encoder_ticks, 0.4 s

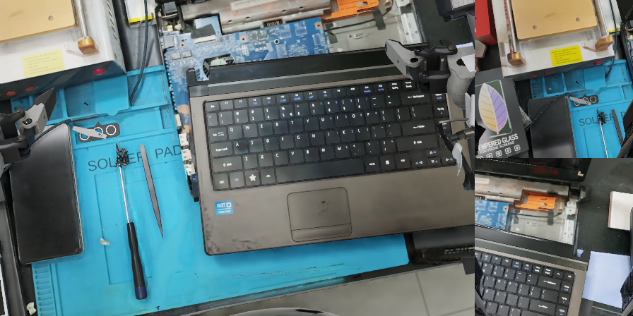R joints -90 -80 93 -126 -78 -3 64, 450 -250 174, 78 10 -61, 13 -99 1, 121. L joints 89 -85 -92 -126 77 -7 -65, 455 233 199, 79 -15 -60, -16 -99 2, 121. Camera 239 13 896, 15 -3 -99, -18 -98 0
1025,1142,3110,618,1163,2011,2781,121,3057,1083,997,620,2927,1971,1313,121

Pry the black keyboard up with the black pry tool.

1025,1142,3110,618,1163,2011,2781,121,3043,1086,1058,640,2958,2036,1283,121
